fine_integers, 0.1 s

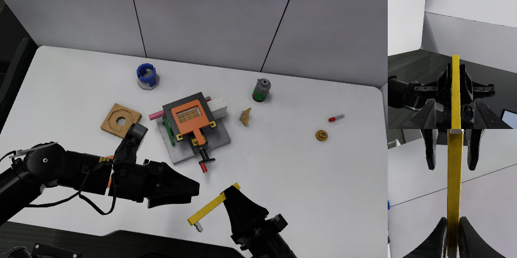R 198 -94 352, 70 71 12, 16 -31 94, 10. L 190 -20 375, 3 -95 -31, 17 -30 94, 34. Camera 101 -46 870, 38 6 -92, 16 -99 0
19797,-9366,35205,9988,16090,20808,956,19025,-2047,37542,18799,1783,-842,3387

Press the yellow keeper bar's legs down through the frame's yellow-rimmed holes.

19801,-9370,35208,9984,16089,20805,0,18735,-2348,37497,18822,1553,-1020,3400
